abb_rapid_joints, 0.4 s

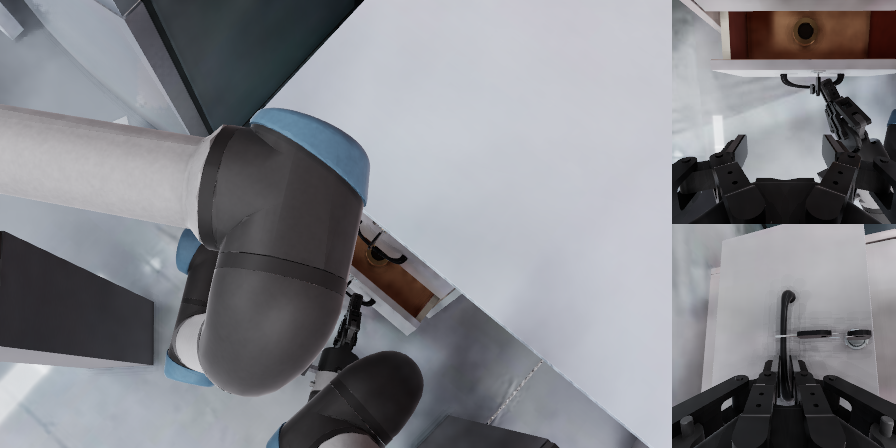R joints -181 57 38 -246 -144 -58, 224 -80 189, 95 9 -29, 30 -11 95, 8. L joints -195 -6 116 -202 -86 -61, 210 10 358, 7 -3 -100, -34 -94 0, 68. Camera 60 -102 1585, 21 8 -97, 36 -93 0
T_ROB_R: MoveAbsJ [-181.4,57.1,38.4,-245.7,-144.0,-57.6], vmax, fine, tool0;
T_ROB_R: g_MoveTo 8.1;
T_ROB_L: MoveAbsJ [-194.8,-6.4,116.0,-201.7,-85.9,-61.3], vmax, fine, tool0;
T_ROB_L: g_MoveTo 67.9;

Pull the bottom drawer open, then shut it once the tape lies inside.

T_ROB_R: MoveAbsJ [-187.6,57.8,37.6,-249.4,-138.5,-62.1], vmax, fine, tool0;
T_ROB_R: g_MoveTo 0.2;
